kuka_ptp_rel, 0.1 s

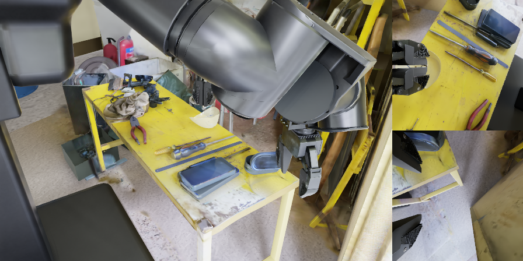R joints -44 -51 57 -74 -134 47 -63, 417 -327 47, 1 0 -100, -37 -93 0, 81. L joints -77 25 -104 -54 2 -37 -64, 451 104 99, -24 -24 -94, -46 88 -11, 5. Camera -86 -667 535, 47 72 -51, 84 -55 0

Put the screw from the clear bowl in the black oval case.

R: GRIP(82.0)
L: PTP_REL {A1 0.45, A2 0.40, A3 0.62, A4 -1.52, A5 2.39, A6 4.34, A7 -0.47}
L: GRIP(0.0)
